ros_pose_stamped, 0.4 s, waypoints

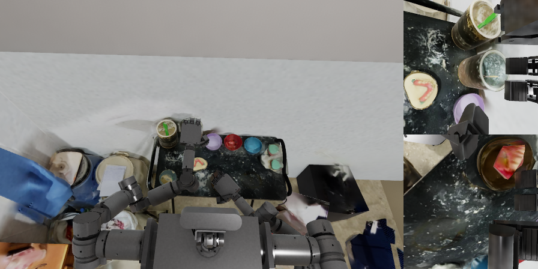R 340 -99 59, 21 -21 -96, -96 -22 -16, 65, tips -59 -55 144, -76 -128 142, -52 -147 140, -6 -90 64. L 545 59 253, 15 -16 -98, 91 40 7, 36, tips -58 86 126, -61 126 121, -39 153 127, -11 105 32. Camera -86 26 1335, 51 0 -86, 3 -100 1
right_pose: {position: {x: 0.3404, y: -0.0994, z: 0.0591}, orientation: {x: 0.766, y: -0.625, z: 0.147, w: 0.014}}
right_gripper: {position: 0.0647}
right_thumb: {thumb_x: -0.0586, thumb_y: -0.0546, thumb_z: 0.1436}
right_index: {index_x: -0.0760, index_y: -0.1281, index_z: 0.1421}
right_middle: {middle_x: -0.0525, middle_y: -0.1474, middle_z: 0.1404}
right_ring: {ring_x: -0.0055, ring_y: -0.0900, ring_z: 0.0640}
left_pose: {position: {x: 0.5453, y: 0.0591, z: 0.2530}, orientation: {x: 0.545, y: 0.831, z: -0.028, w: 0.108}}
left_gripper: {position: 0.0361}
left_thumb: {thumb_x: -0.0578, thumb_y: 0.0859, thumb_z: 0.1256}
left_index: {index_x: -0.0607, index_y: 0.1262, index_z: 0.1205}
left_middle: {middle_x: -0.0388, middle_y: 0.1533, middle_z: 0.1271}
left_ring: {ring_x: -0.0113, ring_y: 0.1048, ring_z: 0.0318}

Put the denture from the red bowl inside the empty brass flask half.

right_pose: {position: {x: 0.3179, y: -0.1053, z: 0.0618}, orientation: {x: 0.766, y: -0.628, z: 0.136, w: 0.011}}
right_gripper: {position: 0.0699}
right_thumb: {thumb_x: -0.0585, thumb_y: -0.0534, thumb_z: 0.1442}
right_index: {index_x: -0.0780, index_y: -0.1315, index_z: 0.1434}
right_middle: {middle_x: -0.0536, middle_y: -0.1495, middle_z: 0.1410}
right_ring: {ring_x: -0.0056, ring_y: -0.0899, ring_z: 0.0638}
left_pose: {position: {x: 0.5456, y: 0.0593, z: 0.2532}, orientation: {x: 0.545, y: 0.831, z: -0.032, w: 0.108}}
left_gripper: {position: 0.0375}
left_thumb: {thumb_x: -0.0582, thumb_y: 0.0866, thumb_z: 0.1250}
left_index: {index_x: -0.0603, index_y: 0.1252, index_z: 0.1199}
left_middle: {middle_x: -0.0384, middle_y: 0.1523, middle_z: 0.1268}
left_ring: {ring_x: -0.0111, ring_y: 0.1048, ring_z: 0.0323}
